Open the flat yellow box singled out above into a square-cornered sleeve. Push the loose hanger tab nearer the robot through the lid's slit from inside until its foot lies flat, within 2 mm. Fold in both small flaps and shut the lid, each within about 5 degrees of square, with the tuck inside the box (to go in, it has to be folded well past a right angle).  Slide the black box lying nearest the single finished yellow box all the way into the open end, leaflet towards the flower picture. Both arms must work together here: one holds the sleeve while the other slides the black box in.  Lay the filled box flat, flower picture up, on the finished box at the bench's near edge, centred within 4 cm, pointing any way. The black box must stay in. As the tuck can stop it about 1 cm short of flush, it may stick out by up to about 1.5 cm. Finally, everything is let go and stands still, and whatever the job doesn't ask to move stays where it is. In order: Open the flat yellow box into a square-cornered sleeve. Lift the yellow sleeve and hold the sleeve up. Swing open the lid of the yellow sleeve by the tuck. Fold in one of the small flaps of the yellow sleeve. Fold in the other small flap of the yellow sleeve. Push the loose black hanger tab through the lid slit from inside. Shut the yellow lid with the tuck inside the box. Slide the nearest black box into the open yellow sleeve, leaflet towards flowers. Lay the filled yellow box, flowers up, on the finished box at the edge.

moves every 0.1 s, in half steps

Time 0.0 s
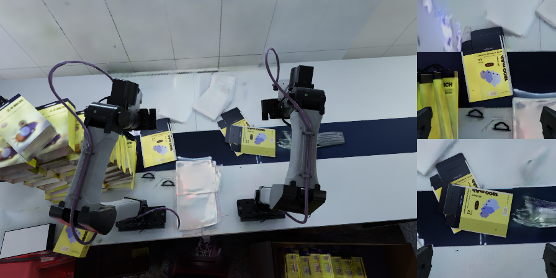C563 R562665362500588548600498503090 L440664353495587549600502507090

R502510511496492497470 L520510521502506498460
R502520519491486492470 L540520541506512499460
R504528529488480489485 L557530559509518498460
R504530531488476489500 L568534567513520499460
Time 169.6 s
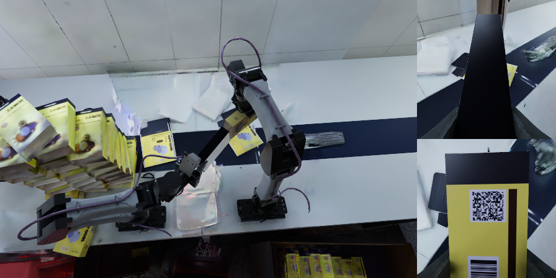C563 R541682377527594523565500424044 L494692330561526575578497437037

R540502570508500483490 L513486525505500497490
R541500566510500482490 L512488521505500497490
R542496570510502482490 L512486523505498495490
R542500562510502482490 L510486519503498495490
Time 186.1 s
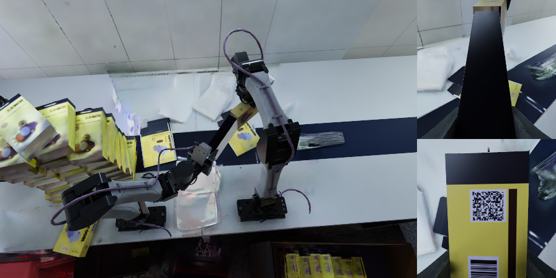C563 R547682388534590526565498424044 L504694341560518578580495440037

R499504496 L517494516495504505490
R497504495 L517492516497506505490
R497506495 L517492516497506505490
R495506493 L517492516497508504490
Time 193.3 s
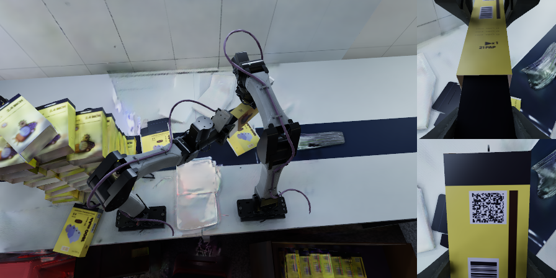C563 R547683387533591525566497425044 L522686365569534564568497427037

L500492502502500498535
L500492502502500498535
L498504498499502504524
R500502492494496499490 L493542486493506515500
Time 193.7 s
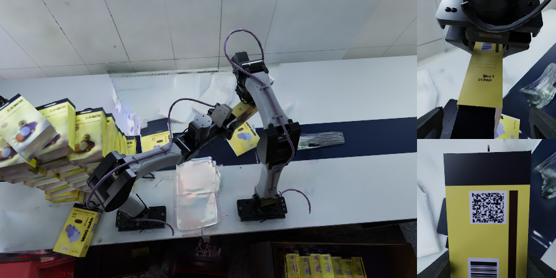C563 R547683389533590527564500423044 L524678367570523567570494429071

R500502490494496499490 L491558484490506520500
R502502490494496499490 L491558486490506520500
R502508492491496502490 L491556486490504520500
R501514494489496506490 L492550488490504516500
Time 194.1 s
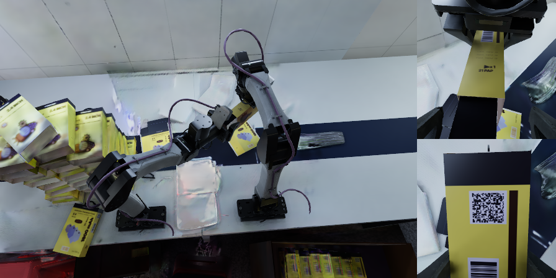C563 R547683388533591527564499423044 L523681366569527567570496429071

R499520494485496511490 L499542496499504506500
R499524496485498515490 L508534502508504493500
R494528499482498517490 L514528511514504482500
R492530500482498517490 L523520519519504475500
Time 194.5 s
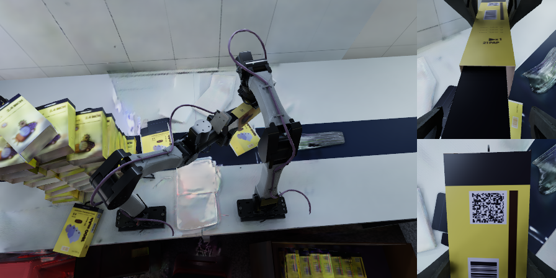C563 R548685387529593522564498423044 L523689366570528565569497427071

R487524503487496514490 L524510521522504472500
R489516502492496511490 L526498522527504469500
R489510502494498509490 L524490521530502465500
R491508502494498507490 L523488519530502465500
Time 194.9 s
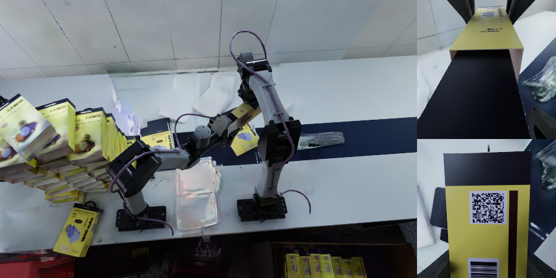C563 R548686387526595519564498423044 L526695368573515566567496426071

R491508502495498505490 L523482519522502472500
R493508503495498505490 L524472521517502479500
R493506503495498505490 L526466524513502484500
R495504503 L529468527511500486500
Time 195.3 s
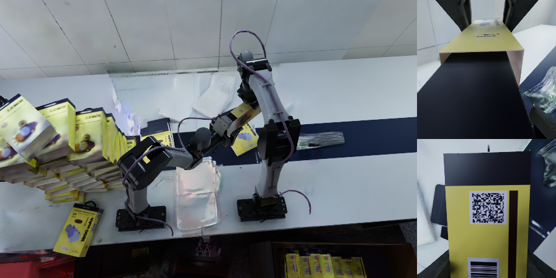C563 R547687388524595518565498424044 L529694371575506566567496425071

L529478527508500489500
L524490523504500493500
L522494521503500495500
L523496519
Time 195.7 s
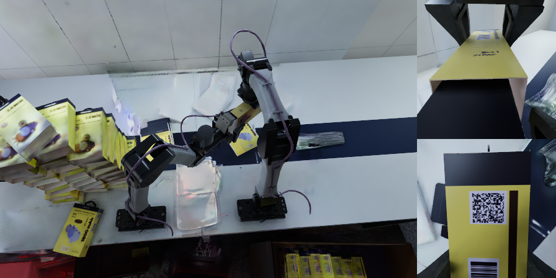C563 R547687388523596517565498424044 L531692373575503566566496425071

L522498521
L522500521
L519502516
L514504513
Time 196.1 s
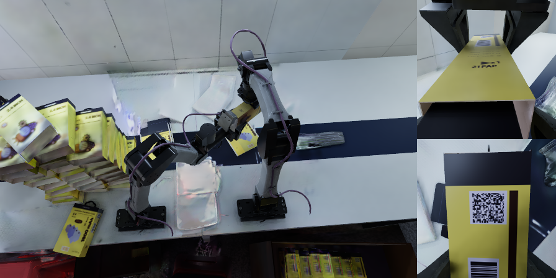C563 R547687388523596517565498424044 L533691375575502566566496425071

L510506510
L511506508
L511508508
L511506508
L509506508
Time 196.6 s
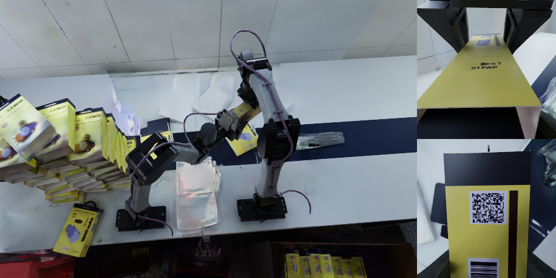C563 R547687388523596517565498424044 L534692376575502566566496425071

L505504505
hold
hold
hold
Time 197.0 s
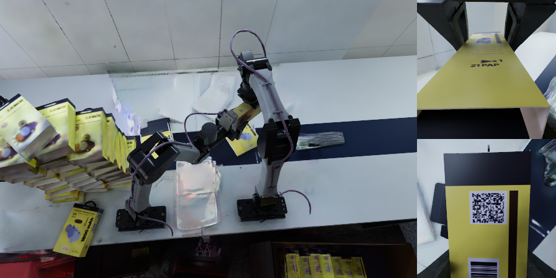C563 R547687388523596517565498424044 L535692376575502566566496425071

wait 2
L504498503
L507498508
L510496510
L512498511
L512500511
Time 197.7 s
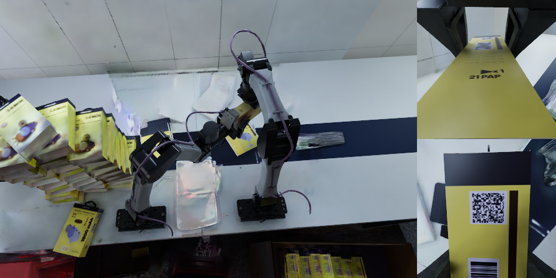C563 R547687388523596517565498424044 L536692378575500566566496425071

L512504511
L507506508
L504508503
L500508500
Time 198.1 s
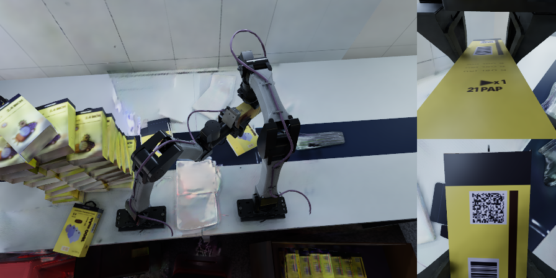C563 R547687388523596517565498424044 L538691379575500566566496425071

L500508500
L500508500
L500508500
L500508500
L500504500
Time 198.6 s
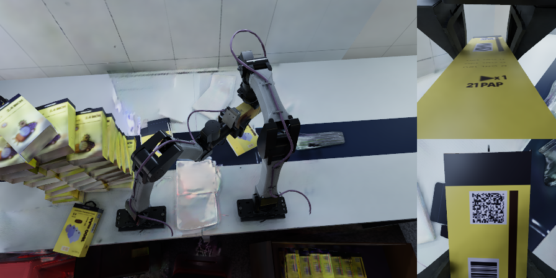C563 R547687388523596517565498424044 L538692379575501566566496425071

hold
hold
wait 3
L502498502
L504498503
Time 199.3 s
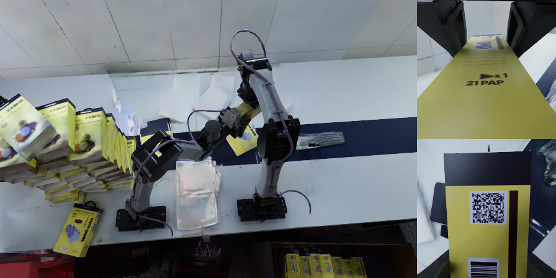C563 R547687388523596517565498424044 L538692379575502566566496425071

hold
hold
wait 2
L491500494
L482498486500502500500
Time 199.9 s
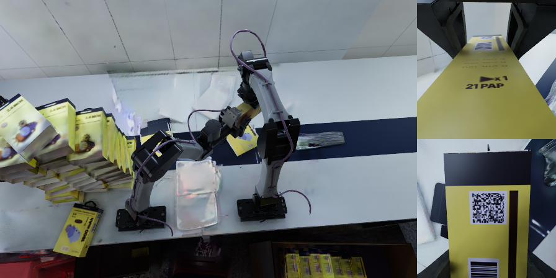C563 R547687388523596517565498424044 L538692379575502566566496425071

L477498483
L477494483
L477480483503504496500
L479466483506504493500
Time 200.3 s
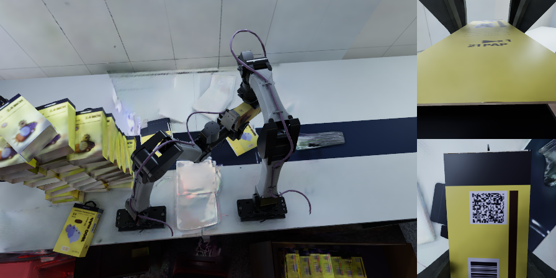C563 R547687388523596517565498424044 L536696378575506566566496425071

L475464481506504493500
L475462481506504493500
L475464481506504493500
L479464483506504493500
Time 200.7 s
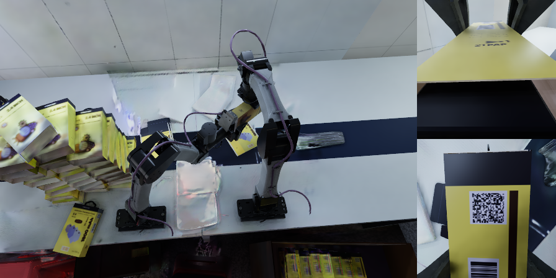C563 R547687388523596517565498424044 L534695376576506565566495425071

L484466487506504493500
L488470489506502493500
L490470490506502493500
L490470490506502493500
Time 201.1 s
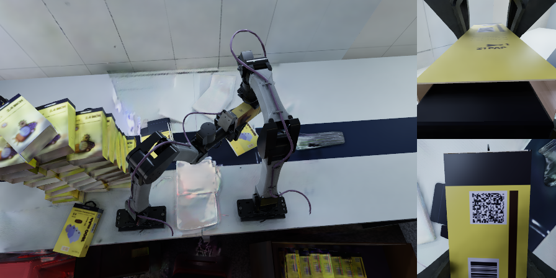C563 R547687388523596517565498424044 L533695376576505565565495424071

L490472490505502495500
L491474492505502495500
L495480497505502497500
L496492499
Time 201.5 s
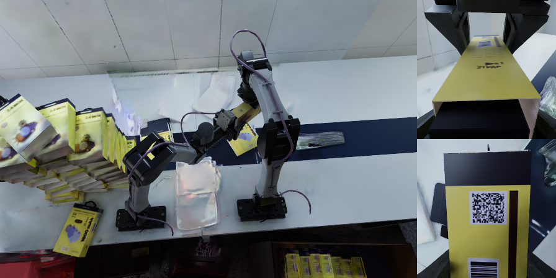C563 R547687388523596517565498424044 L532691375577501564564495424071

hold
L500506498
L500504500
hold
hold
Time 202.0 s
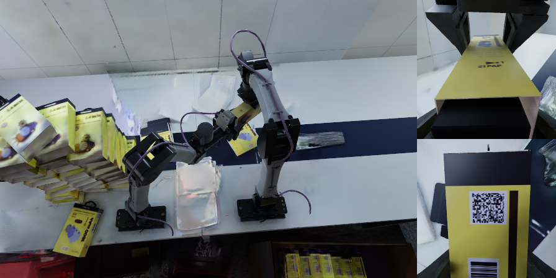C563 R547687388523596517565498424044 L532691375577501564564495423071

L500502500500498500460
L500502500500498500460
L500502500500498500476
L500502500500498500486
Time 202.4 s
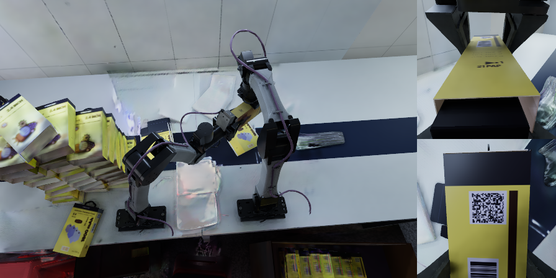C563 R547687388523596517565498424044 L532691375577501564564495423044

L500502500500498500486
L500502500500498500486
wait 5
R500500500500500500539
R502500500500500498539
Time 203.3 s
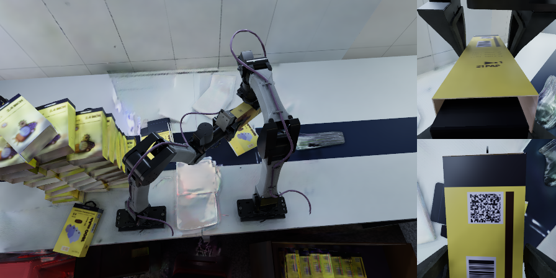C563 R547687388523596517565498424069 L531692375576502565565495424044

R502500500500500498524
L504488501
L506486501503502496490
L506486501
L506486501
L506486501
R514476511510500500500 L504486503
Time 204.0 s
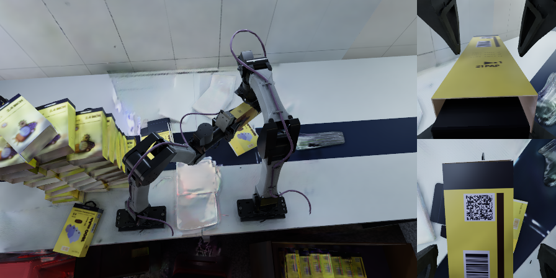C563 R547687388523596517565498424081 L531693375576504565565495424044

R526450522518500502500 L504486503
R524446521520500502500 L504488503
R542434523524500501500 L502492500
R553434519526498501500 L500496500
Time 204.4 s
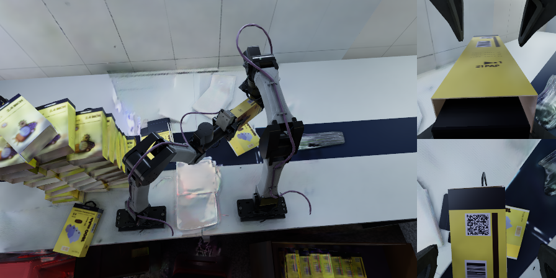C563 R552681390523594524564504423081 L531692375576502565565495424044

R546446516520496500500
R554450513522496501500
R558456514522494503500
R549464512520494504500
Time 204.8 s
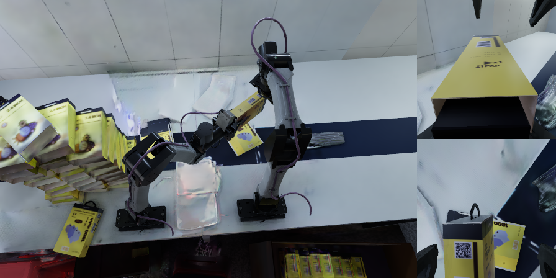C563 R563675391524591532562511423081 L531692375576502565565495424044

R557468510520494504500 L484482497496500497490
R557472512520490504500 L467466493491498496490
R542478513516490503500 L465464491491498496490
R522482513514490503500 L447452491485494495490
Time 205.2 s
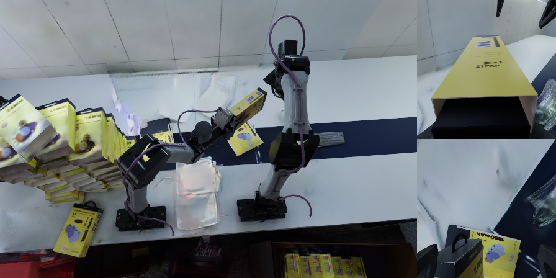C563 R574671391525589538561516423081 L529686375576501565565492425044

R499490512509490504500 L434454492481492494490
R488494510507490504500 L422464490472490496490
R488494508505492503500 L437482491474492499490
R490494508505494503500 L437488491472492498490
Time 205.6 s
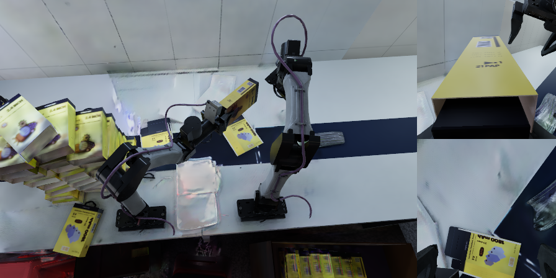C563 R574671392524589540563517424081 L520674374572499569568484428044

R491492506505494503500 L435496490470490498490
R492494507505496503500 L422496490466488497490
R493494503 L436498493472490498490
R496498501 L436492493472488496490
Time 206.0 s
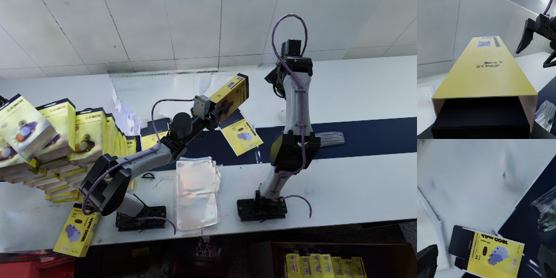C563 R573670393522588542564520426081 L510667373569501573571474434044

L434494492471486494490
L424490494469484493490
L435494497475486495490
L433490496475484493490
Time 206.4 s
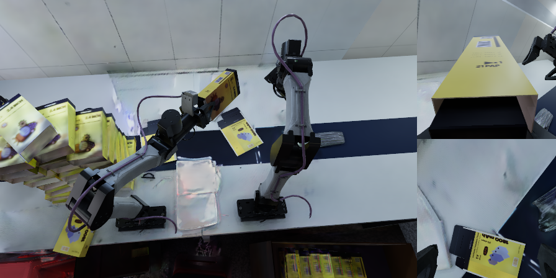C563 R573670393521588543564520426081 L501661373564504577573465441044

L435488497473484490490
L425476498472480488490
L437472499480482490490
L437462497482482486490
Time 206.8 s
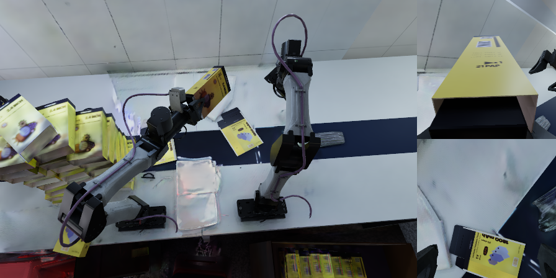C563 R573670393521588543564520426081 L492656372558506581574455450044

L433462496483482484490
L421460496481478484490
L435466497484482487490
L438462493485482485490
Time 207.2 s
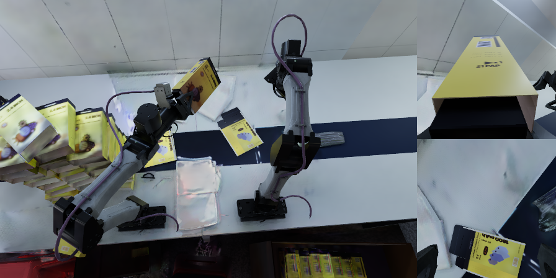C563 R573670393521588543564520426081 L482648372552505585574447458044

L435464490483480484490
L424462490481478482490
L437468491486482487490
L435466486487482485490
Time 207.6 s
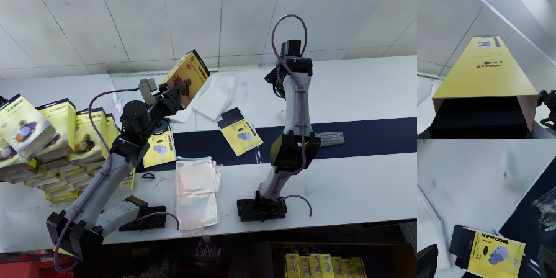C563 R573670393521588543564520426081 L473640371545504589572439467044

L433468486487480485490
L426464482485478483490
L440470483489482485490
L439468479489482483490
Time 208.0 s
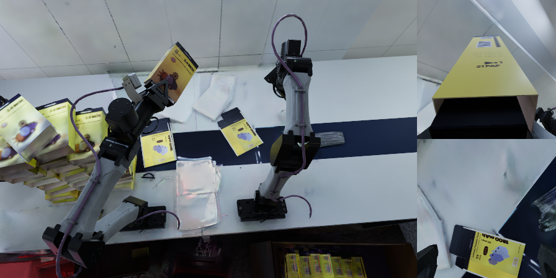C563 R573670393521588543564520426081 L464633369537503593569432475044

L435470478487480483490
L427468477488478481490
L439472477491482484490
L448478477491484486490
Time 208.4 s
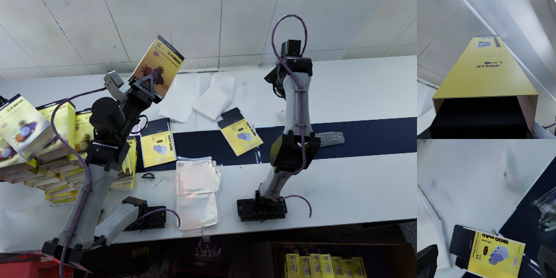C563 R573670393521588543564520426081 L455626367529501596565426481044

L457488481490486488490
L461492484490488490490
L463494482492488490490
L469494483491490492490
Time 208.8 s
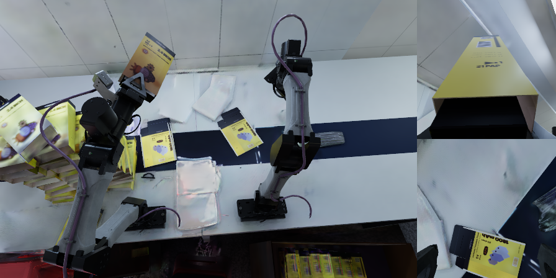C563 R573670393521588543564520426081 L449622365523501597562423486044

L475496484493492492490
L476496487493492494490
L478500487493492494490
L478500487495494495490
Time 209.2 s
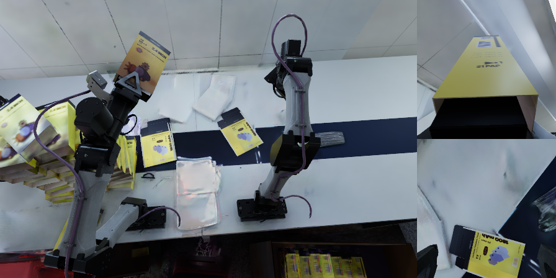C563 R573670393521588543564520426081 L446620363520501598559420489044

L478498487495494495490
L482500488495494497490
L492502490495498497490
L496504491
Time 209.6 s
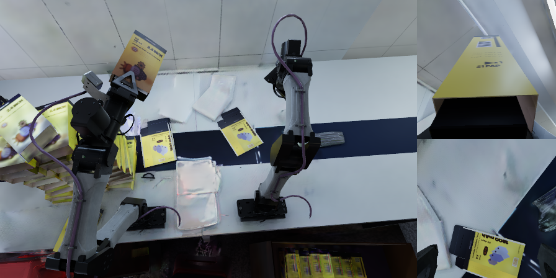C563 R573670393521588543564520426081 L444619363518500598558419490044

L495508493
L495508493
L495506493
L495504493
